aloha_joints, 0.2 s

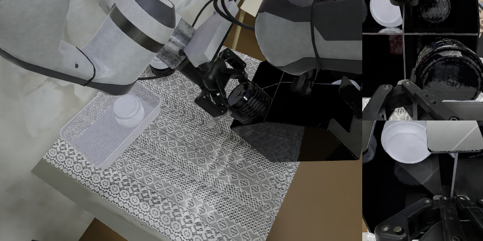R joints 7 -5 14 -137 -9 125 -44, 427 -169 198, -7 -18 -98, -94 34 1, 4. L joints -16 11 -7 -133 -69 123 -47, 402 -53 173, -25 -77 -59, -96 30 2, 78. Camera 72 -9 713, 45 14 -88, 15 -99 -8
[-0.287, 0.191, -0.123, -2.316, -1.212, 2.150, -0.813, 0.89, 0.123, -0.085, 0.249, -2.389, -0.158, 2.182, -0.776, 0.05]

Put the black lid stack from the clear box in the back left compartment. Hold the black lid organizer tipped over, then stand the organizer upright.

[-0.303, 0.247, -0.136, -2.292, -1.236, 2.191, -0.789, 0.42, 0.123, -0.085, 0.249, -2.389, -0.158, 2.182, -0.776, 0.00]
